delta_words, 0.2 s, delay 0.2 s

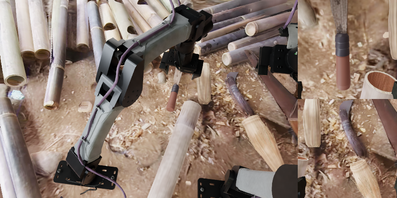R 343 403 344, 10 89 45, 99 -4 -15, 89. L 119 571 463, 5 100 7, 96 -3 -28, 89. Camera 705, 1 85 53, 100 -1 0

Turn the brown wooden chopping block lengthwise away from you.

R left 5 up 7 away 2 tipaway 2 ccw 1 tipleft 1 open 1 L left 12 down 2 near 19 tipnear 4 cw 1 tipleft 4 open 1
